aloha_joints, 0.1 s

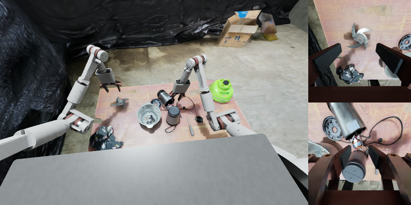R joints 134 -87 -106 -87 20 127 23, 512 -201 155, 1 5 -100, -3 -100 -5, 43. L joints -126 -91 125 -91 -22 121 -41, 606 241 190, 0 1 -100, -1 -100 -1, 77. Torso joints 558. Base. Head -6 59. Camera 116 -7 804, 51 -5 -86, -10 -100 0
[-2.199, -1.589, 2.174, -1.591, -0.378, 2.113, -0.711, 0.99, 2.344, -1.526, -1.842, -1.510, 0.342, 2.215, 0.409, 0.54, 0.558, 0.000, 0.000, 0.000, -0.098, 1.027]

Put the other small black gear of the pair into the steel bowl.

[-2.199, -1.589, 2.174, -1.591, -0.378, 2.113, -0.711, 1.00, 2.216, -1.434, -1.759, -1.440, 0.272, 2.043, 0.409, 0.55, 0.558, 0.000, 0.000, 0.000, -0.097, 1.026]
